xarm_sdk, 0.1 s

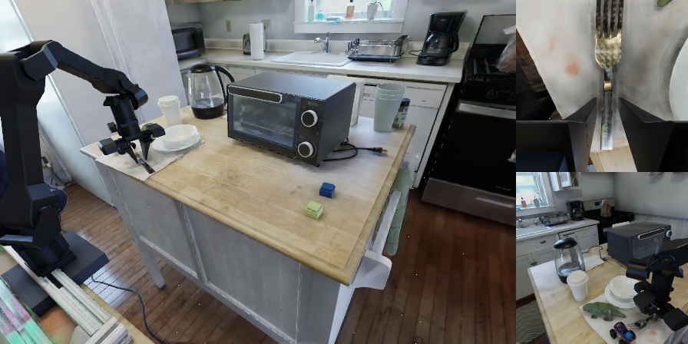R 345 151 20, 1 0 -100, 96 -30 1, 25. Camera -54 -561 413, 70 46 -55, 51 -86 -5
arm.set_servo_cartesian([345.5, 151.3, 20.2, 179.5, -0.3, 72.8])
arm.set_gripper_position(243)

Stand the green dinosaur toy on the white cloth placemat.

arm.set_servo_cartesian([345.6, 151.3, 19.4, 179.5, -0.3, 72.8])
arm.set_gripper_position(170)
